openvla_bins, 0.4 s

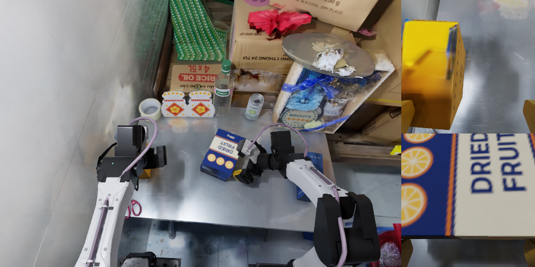R 150 106 848, -67 9 73, 41 -78 48, 94. L -185 71 741, -5 -4 100, 99 -9 4, 94. Camera 866, -1 -48 -88

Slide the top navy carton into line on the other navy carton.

127 128 128 128 129 127 255 128 128 128 128 128 128 254
